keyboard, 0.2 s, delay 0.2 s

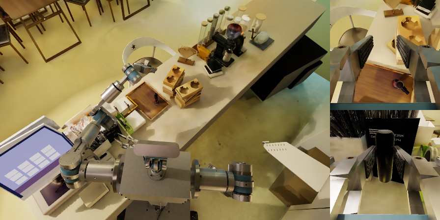R -304 1273 488, -82 25 52, 53 1 85, 31. L -70 1076 935, 35 70 62, 87 0 -49, 41. Camera 1406, 1 87 48, 100 -2 0

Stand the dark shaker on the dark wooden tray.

R> x6
